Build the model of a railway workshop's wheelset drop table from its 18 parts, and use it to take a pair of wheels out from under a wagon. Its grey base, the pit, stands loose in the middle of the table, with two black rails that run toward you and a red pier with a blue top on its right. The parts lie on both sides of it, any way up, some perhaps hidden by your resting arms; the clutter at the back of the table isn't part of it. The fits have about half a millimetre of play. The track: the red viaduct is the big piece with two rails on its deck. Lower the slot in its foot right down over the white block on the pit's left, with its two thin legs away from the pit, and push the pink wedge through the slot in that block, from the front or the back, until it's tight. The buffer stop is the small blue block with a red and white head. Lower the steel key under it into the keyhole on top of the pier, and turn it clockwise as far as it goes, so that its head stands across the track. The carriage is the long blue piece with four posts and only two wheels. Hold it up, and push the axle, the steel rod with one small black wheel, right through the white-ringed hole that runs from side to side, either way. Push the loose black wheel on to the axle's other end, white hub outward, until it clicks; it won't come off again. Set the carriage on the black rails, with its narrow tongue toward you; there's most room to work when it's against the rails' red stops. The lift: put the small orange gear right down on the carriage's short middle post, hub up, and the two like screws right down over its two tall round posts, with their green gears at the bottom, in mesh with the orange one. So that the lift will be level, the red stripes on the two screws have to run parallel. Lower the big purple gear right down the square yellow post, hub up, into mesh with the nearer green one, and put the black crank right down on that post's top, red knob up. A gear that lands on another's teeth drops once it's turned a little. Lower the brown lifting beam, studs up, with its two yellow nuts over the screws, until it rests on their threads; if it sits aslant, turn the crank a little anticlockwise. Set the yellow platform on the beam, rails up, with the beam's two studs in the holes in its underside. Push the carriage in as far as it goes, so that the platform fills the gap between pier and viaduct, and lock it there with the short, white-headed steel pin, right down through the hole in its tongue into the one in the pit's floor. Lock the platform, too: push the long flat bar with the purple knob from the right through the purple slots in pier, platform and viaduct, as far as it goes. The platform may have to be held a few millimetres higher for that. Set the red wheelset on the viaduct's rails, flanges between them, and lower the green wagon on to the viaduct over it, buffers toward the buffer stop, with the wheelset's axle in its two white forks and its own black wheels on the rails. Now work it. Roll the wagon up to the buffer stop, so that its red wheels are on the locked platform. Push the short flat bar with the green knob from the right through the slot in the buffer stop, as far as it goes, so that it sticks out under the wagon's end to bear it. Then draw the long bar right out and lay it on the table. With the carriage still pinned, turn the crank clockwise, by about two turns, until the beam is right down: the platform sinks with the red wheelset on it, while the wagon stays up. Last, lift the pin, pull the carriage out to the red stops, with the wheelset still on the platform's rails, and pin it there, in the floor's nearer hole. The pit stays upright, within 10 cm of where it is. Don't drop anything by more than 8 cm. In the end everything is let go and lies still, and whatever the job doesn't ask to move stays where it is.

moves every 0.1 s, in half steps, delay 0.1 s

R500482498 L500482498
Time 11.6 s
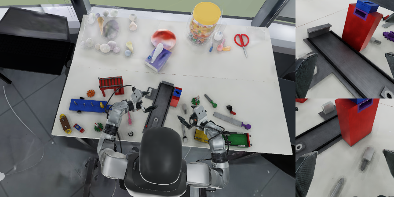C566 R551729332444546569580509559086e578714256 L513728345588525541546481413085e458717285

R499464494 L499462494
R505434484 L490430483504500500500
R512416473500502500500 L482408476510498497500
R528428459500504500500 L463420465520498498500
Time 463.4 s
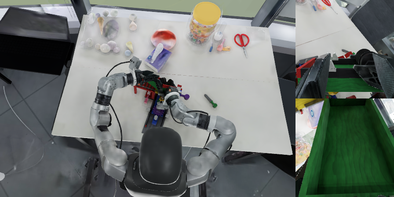C566 R522698358474532591415447494070e576681296 L515690360590526536544439434052e456687308

R499536490489498493490 L506494497
R499536490489498493490 L504496498
R501536490489500493490
R501536490489500493490
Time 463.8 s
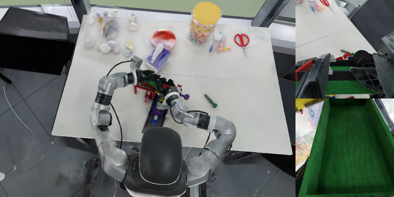C566 R522698358474532591415447494070e576681296 L516689359590526535544440433052e457686308

R501536490489500493490
R499536490489500493490 L514500503502500500500
R501536490489500493490 L525500508504502500500
R501536490489498493490 L521500508
R499536490489498491490 L513506513
R499538490489498491490 L511508511
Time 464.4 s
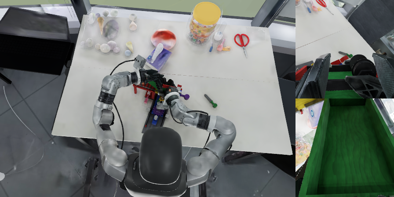C566 R522698358474532591415447494070e576681296 L520689360591525534542440432052e459686309

R501536490489500493490 L513508511
R501536490489500493490 L511506509
R499536490489500493490 L509506507
R499536490489500493490 L509504507
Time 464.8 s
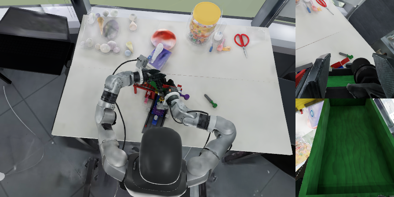C566 R522698358473532591415447494070e576681296 L523689361591525534542440432052e461686310

R501536490489500493490 L511504509
R501536490489498493490 L509504507
R499536490489498493490 L503504506
R499536490489498493490 L498504504
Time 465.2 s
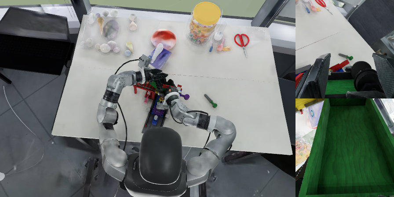C566 R522698358473532591415447494070e576681296 L525690361591525534542440432052e463686310

R501536490489500493490 L498504504
R499536490489500493490 L498502504
R499536490489500493490 L498502502
R499536490489500493490
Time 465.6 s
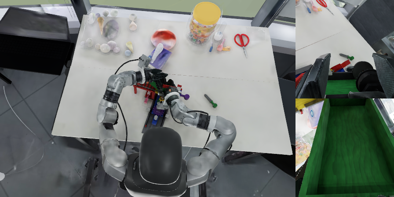C566 R522698358473532591415447494070e576681296 L525690362590525534543440432052e463686311

R499536490489498491490
R501536490489498491490
R499536490489498493490 L500500500502500500469
R501536490489500493490 L500500500500500500469
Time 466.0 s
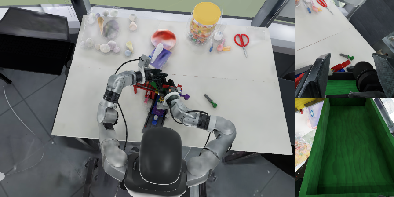C566 R522698358473532591415447494070e576681296 L525690362590525534543441432047e463686311

R501536490489500493490 L500500500500500500482
R499536490489500493490
R499536490489500493490
R501536490489500493490
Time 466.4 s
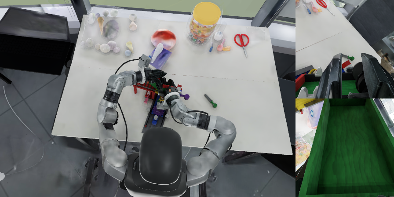C566 R522698358474532591415447494070e576681296 L525690362590525535543441431023e463686311

R499536490489498493490
R499536490489498493490
R499536490489498493490
R501538490489500493490
R501536490489500493490
R499536490489500493490
R499536490489498491490 L500500500500500500528
R501536490489498491490 L500500500500500500528
R499536490489498493490 L500500500500500500516
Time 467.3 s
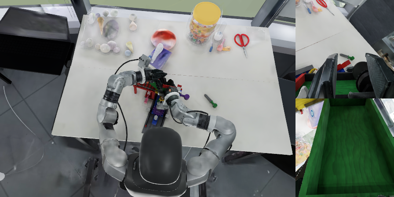C566 R522698358474532591415447494070e576681296 L525690362590525534543441432041e463686311

R499536490489500493490
R501536490489500493490
R501536490489500493490
R499536490489498493490
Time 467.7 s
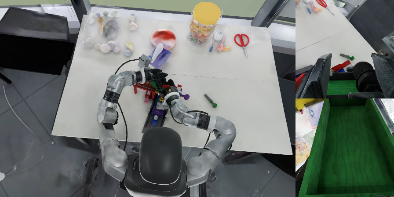C566 R522698358474532591415447494070e576681296 L525690362590525534543441432050e463686310

R501536490489500493490
R501536490489500493490
R499536490489500493490
R499536490489498493490 L488496495
R501536490489498493490 L477494492
R499536490489498491490 L473492488
R499536490489500493490 L485492489
R501536490487500493490 L489492491
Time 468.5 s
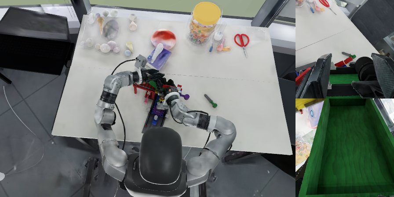C566 R522698358473532591415447494070e576681296 L521690361590527535544442432050e460686310

R501536490489500493490 L489492491
R499536490489500493490 L487492491
R499536490489500493490 L487490489
R501536490489500491490 L487490489
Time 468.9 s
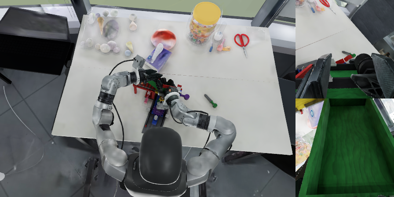C566 R522698358474532591415447494070e576681296 L518689360590527535544442432050e458686309

R501536490489498491490 L489492491
R499536490489498491490 L495494492
R499536490489498493490 L497494494
R501536490489500493490 L500494496
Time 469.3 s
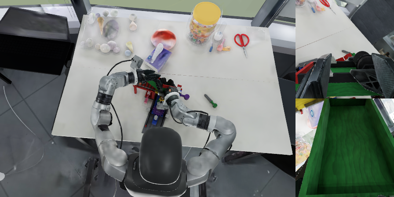C566 R522698358474532591415447494070e576681296 L517689360590527535544442432050e457686308

R501536490489500493490 L500496496
R501536490489500493490 L500496496
R499536490489500493490 L500496496
R499536490489498493490 L502498498
R501536490489498493490 L500498498
R501536490489498491490
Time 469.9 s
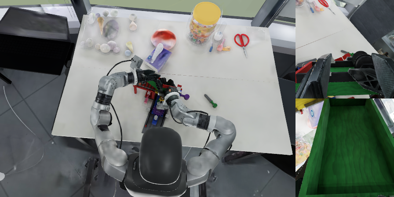C566 R522698358474532591415447494070e576681296 L517688359590526535543441432050e457686308

R499536490487500493490
R499536490487500493490
R501536490487500493490
R499528492491500495490
R499518494494500497490
R502504496496500498490
R504492496498502500490
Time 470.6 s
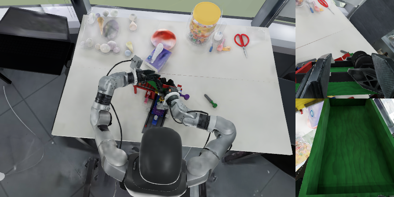C566 R522698358473532591415447494070e576680296 L516688359590526535543441432050e457686308

R511480489
R521468484
R528460477
R525458472
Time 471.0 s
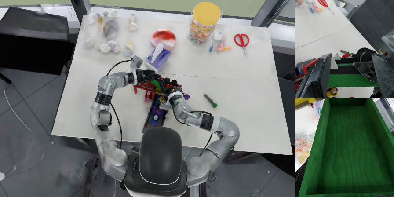C566 R527697357478536591414449500070e579678293 L516688359590526535543441432050e457686308

R514462475506492501490
R500468480506492501490
R493474487506492501490
R497478488504494502490
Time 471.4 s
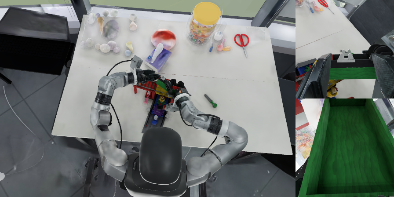C566 R532693353478537590414449500070e583675288 L516688359590526535543441432050e457686308

R499478490504494502490
R499478490504494502490
R495478490506494501490
R491482495506496501490
